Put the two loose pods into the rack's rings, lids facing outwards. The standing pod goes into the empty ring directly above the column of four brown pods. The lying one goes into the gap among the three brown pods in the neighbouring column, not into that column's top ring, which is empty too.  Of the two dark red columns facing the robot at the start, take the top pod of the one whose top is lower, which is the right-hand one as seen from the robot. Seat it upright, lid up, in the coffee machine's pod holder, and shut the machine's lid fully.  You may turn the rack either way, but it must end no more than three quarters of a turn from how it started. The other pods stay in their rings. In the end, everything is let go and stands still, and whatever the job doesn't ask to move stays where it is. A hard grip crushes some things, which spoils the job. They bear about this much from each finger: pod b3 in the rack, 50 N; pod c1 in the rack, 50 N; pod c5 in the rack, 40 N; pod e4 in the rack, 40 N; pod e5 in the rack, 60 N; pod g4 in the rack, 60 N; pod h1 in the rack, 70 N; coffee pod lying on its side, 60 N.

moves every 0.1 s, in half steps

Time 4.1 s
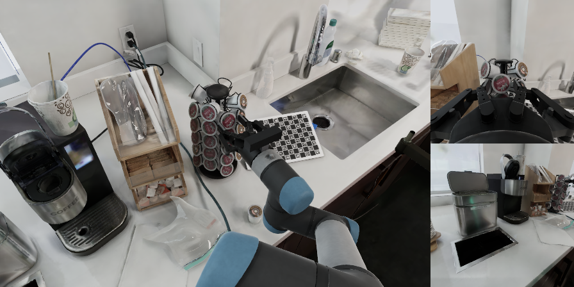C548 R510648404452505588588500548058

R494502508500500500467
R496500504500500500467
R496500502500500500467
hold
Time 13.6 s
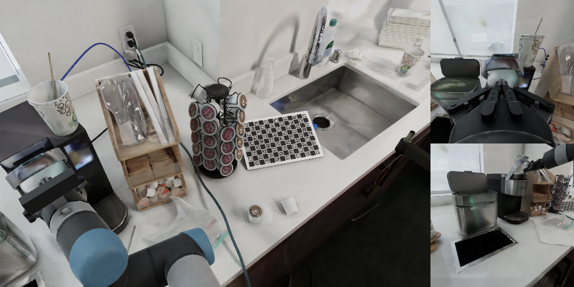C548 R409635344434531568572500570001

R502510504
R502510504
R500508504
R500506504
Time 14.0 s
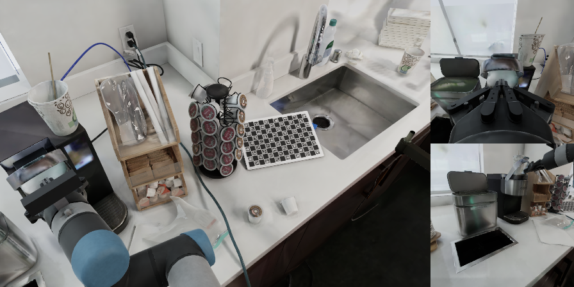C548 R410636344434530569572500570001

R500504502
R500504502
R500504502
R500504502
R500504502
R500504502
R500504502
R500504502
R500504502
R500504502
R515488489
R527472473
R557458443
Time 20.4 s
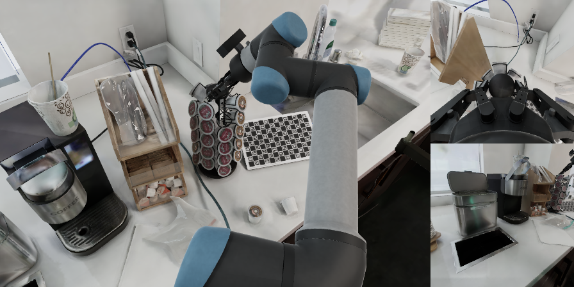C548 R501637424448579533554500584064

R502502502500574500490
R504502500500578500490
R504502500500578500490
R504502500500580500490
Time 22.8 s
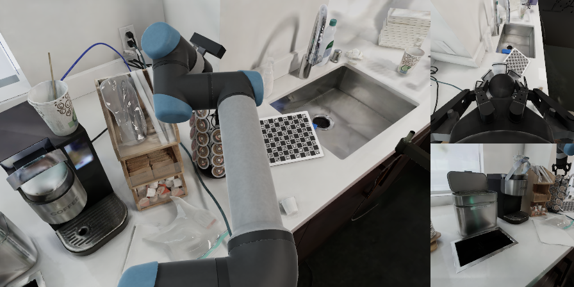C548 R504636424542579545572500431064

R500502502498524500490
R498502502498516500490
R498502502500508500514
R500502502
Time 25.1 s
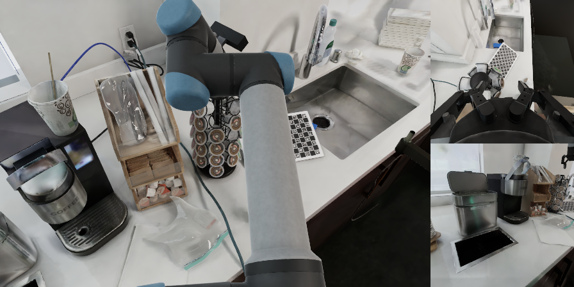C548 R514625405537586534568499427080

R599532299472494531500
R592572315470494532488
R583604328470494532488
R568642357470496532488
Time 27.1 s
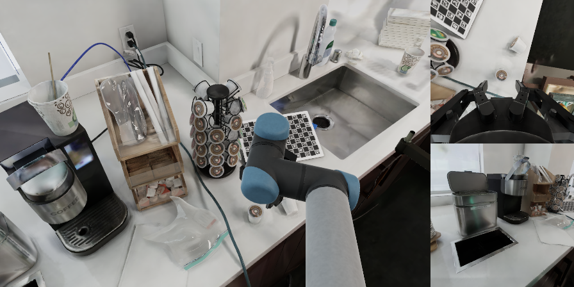C548 R532691367500600500572500430068

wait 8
R498532502
R498568502
R498590500
R498604498
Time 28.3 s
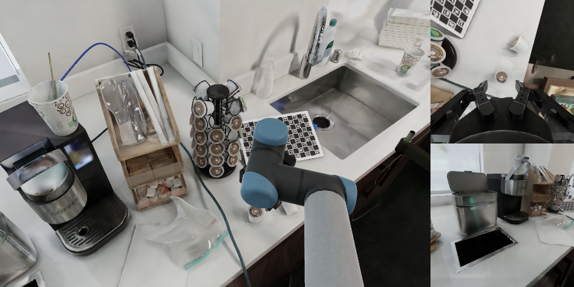C548 R532697368501600500572500430068

R496598498
R496590498
R496568498
R498550498
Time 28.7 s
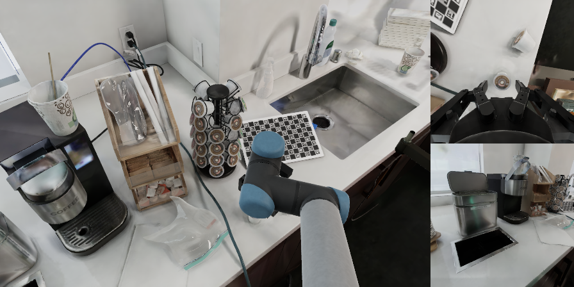C548 R532706368501600501572500430068

R498534498
R498522498
R498516496498500502460
R498512496498500502460
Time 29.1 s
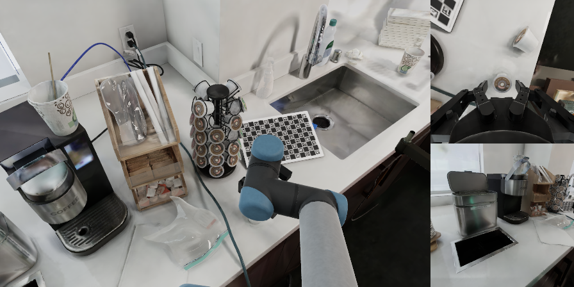C548 R532709368501600500572500430067

R498510498498500502460
R498508498
R500504498500500500473
R500498498500500500480
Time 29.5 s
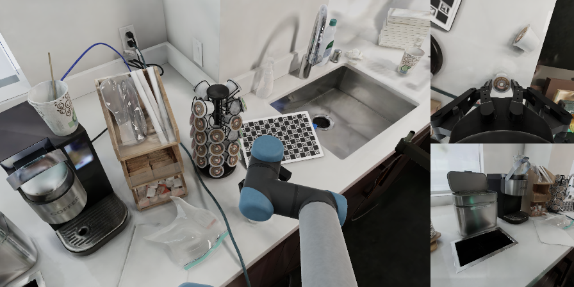C548 R532709367500600500572500430045

R500498498500500500480
R500498498500500500480
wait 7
R498464498
R498432498
R490394501512492495490
R481364509523486491490
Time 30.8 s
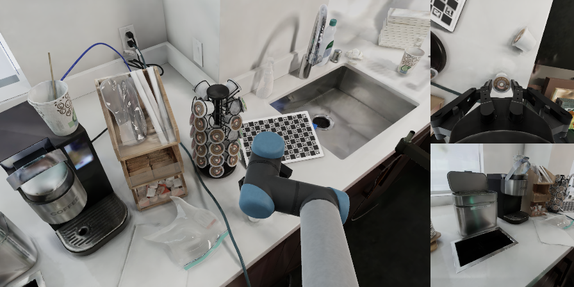C548 R531704367500600501572500431045

R469356514537478484490
R459356520547472478490
R453366522555466475490
R449376521560464473490
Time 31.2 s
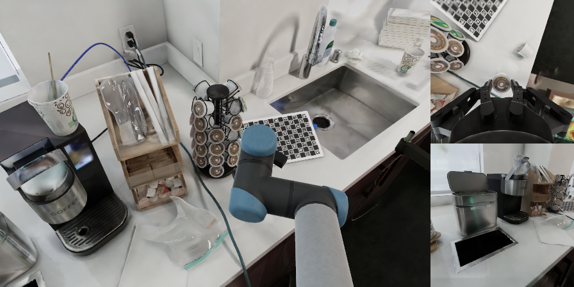C548 R527689369507598518579506439045

R445382521564462473490
R443386521564460471490
R443388521566460471490
R443390521566460471490
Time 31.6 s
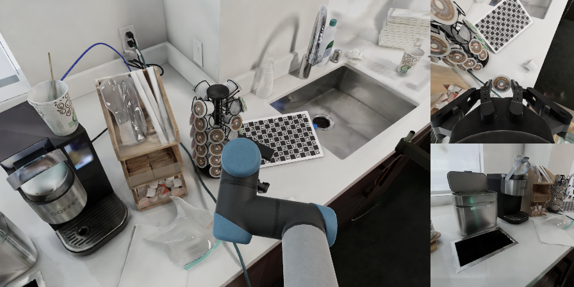C548 R520676372512589544589510456045

R443390521566460471490
R441390519566460471490
R441390519564460471490
R441390519564460471490
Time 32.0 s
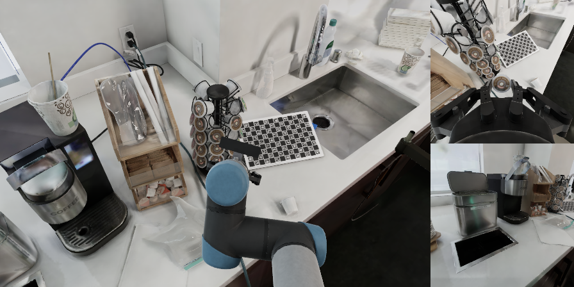C548 R515666375512575566595510472045

R443392525564460473490
R444396531563458475490
R450404545561452481490
R455416560559448485490
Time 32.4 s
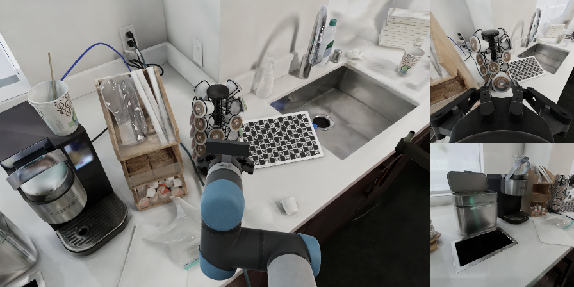C548 R507653380504551586600504493045

R469440550543458490490
R482460537530472494490
R491474522518484497490
R497482512510492499490
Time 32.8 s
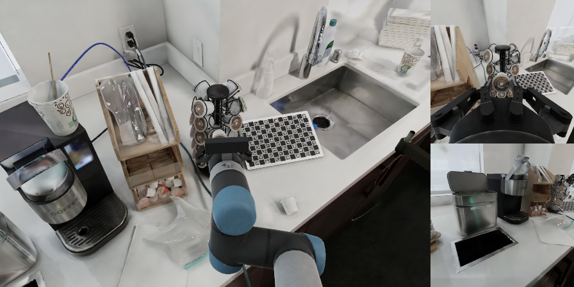C548 R504648384492539592600501508045

R500486506504496498490
R502488504
R502490502
R502492500
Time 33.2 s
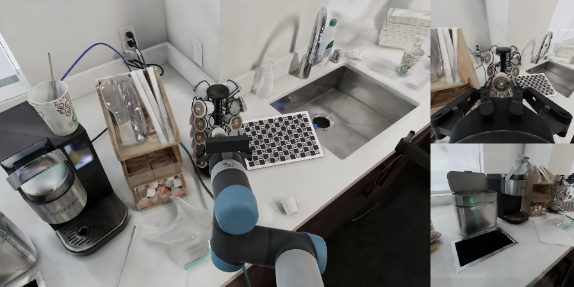C548 R504647385491537592600500509045

R500496500
hold
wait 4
R495482512502502500490
R493462526502504500490
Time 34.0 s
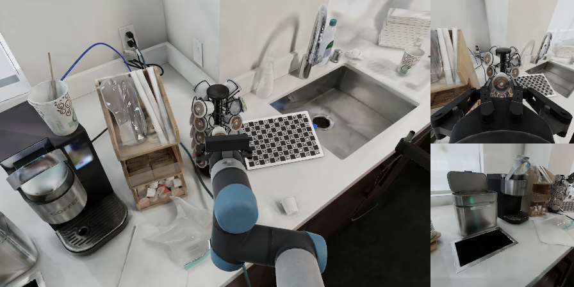C548 R504645385492537592600500509045

R492468538
R494484546
R493502548
R495516550
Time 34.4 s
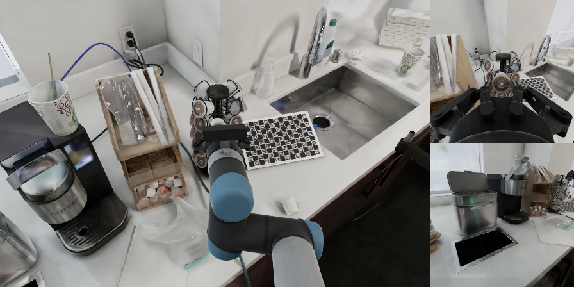C548 R503642390493536593600500507045

R495522550
R497524550
R497524550
R497524550
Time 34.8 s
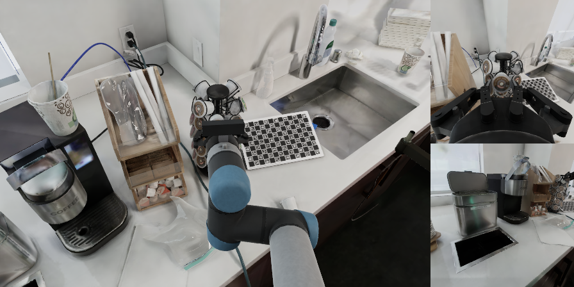C548 R503644396493537593600500507045

R497524548
R497524548
R498522542
R498520538
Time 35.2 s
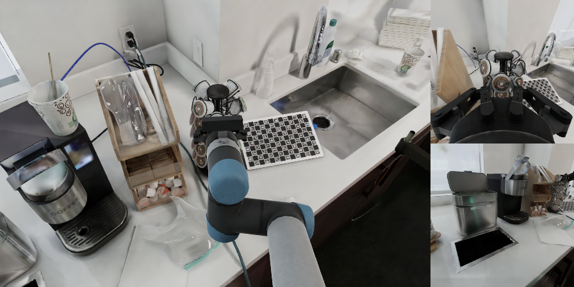C548 R502647401493537593600500507045

R498516530
R499512522
R499510516500500500515
R499506510500500500515
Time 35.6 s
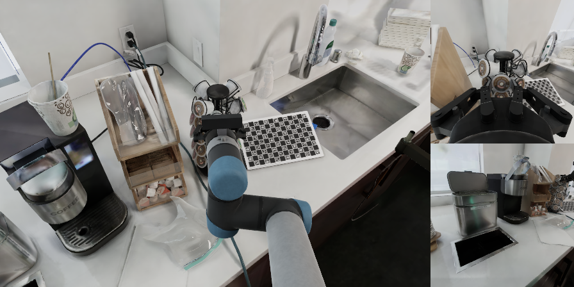C548 R502648404493537593600500507045

R500504508500500500515
R500504506500500500515
R500504504500500500508
R500506504
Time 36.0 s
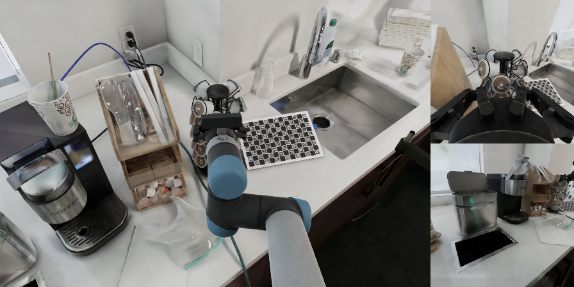C548 R502648404493537593600500507060

R500504502
hold
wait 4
R502486464
R506474432
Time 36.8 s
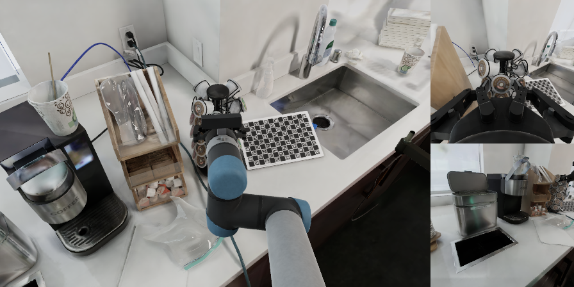C548 R502648404493537593600500507060

R520474397492498500510
R535478372484498499510
R562516383466496496510
R585552400452494493509
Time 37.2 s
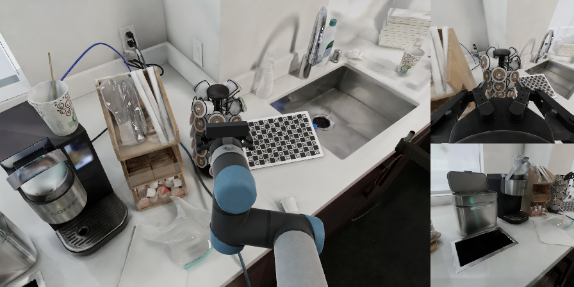C548 R506646391493543590600500508070

R604588429440492491500
R617612452433490488500
R622626466429490488500
R624630475427490488500
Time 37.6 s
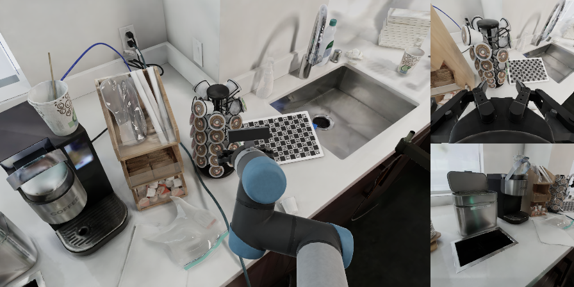C548 R519659385493566575599497512070

R625632481425490488500
R627634483424490490500
R627636483424490490500
R629636483424488490500
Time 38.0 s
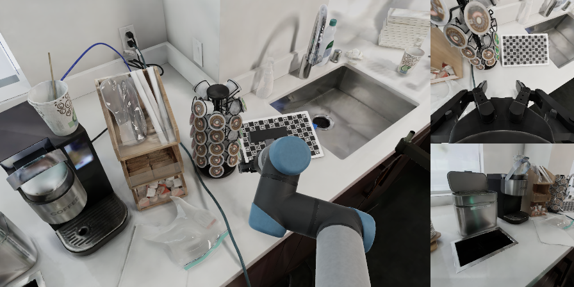C548 R534675383494586551599497517070

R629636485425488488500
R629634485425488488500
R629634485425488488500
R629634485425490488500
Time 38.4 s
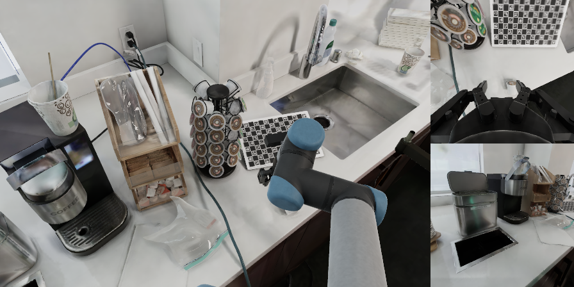C548 R549692381497598521598498522070

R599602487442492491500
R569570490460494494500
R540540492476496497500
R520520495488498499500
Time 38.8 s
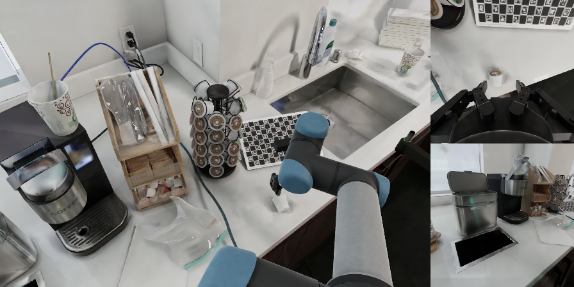C548 R559701380500600502597500525070

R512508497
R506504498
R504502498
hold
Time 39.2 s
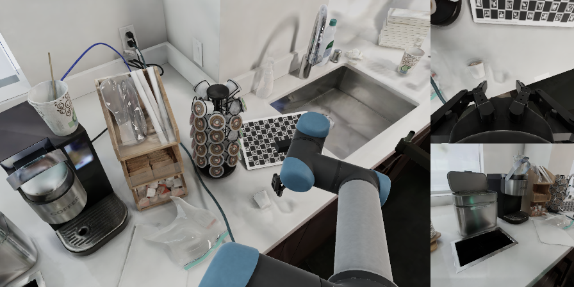C548 R560702380500600500597500525070

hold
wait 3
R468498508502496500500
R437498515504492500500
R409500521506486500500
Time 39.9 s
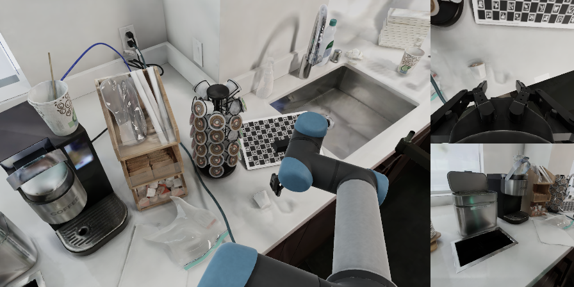C548 R557703381500600500596500527070

R388500526508484502500
R378498528508482502500
R374498529508482502500
R401516523502486500500
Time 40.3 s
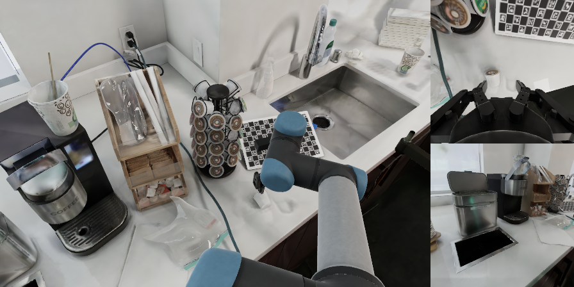C548 R544703384499600503594500533070

R429534518496490498500
R457552512494494498500
R477562509492496498500
R488566505494498498500
